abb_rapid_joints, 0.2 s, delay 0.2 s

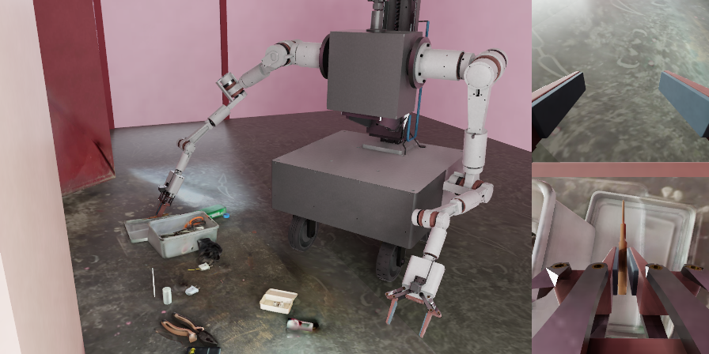R joints 85 -29 -108 -63 67 27 6, 388 -802 83, 47 -19 -86, -36 -93 1, 10. L joints -80 -89 101 -102 12 47 -19, 639 401 175, 73 1 -69, 4 -100 3, 78. Torso joints 31. Base. Camera 1656 725 955, -75 -56 -34, -60 80 0
T_ROB_R: MoveAbsJ [85.3,-29.2,-108.4,-62.9,67.1,27.4,6.2], vmax, fine, tool0;
T_ROB_R: g_MoveTo 9.5;
T_ROB_L: MoveAbsJ [-80.3,-88.6,101.1,-102.0,12.2,46.7,-18.9], vmax, fine, tool0;
T_ROB_L: g_MoveTo 77.9;
Set_torso [30.8];
Set_base [0.0,0.0,0.0];

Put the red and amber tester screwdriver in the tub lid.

T_ROB_R: MoveAbsJ [90.0,-33.0,-111.3,-55.8,70.4,25.8,-0.9], vmax, fine, tool0;
T_ROB_R: g_MoveTo 0.0;
Set_base [-0.1,0.0,0.0];
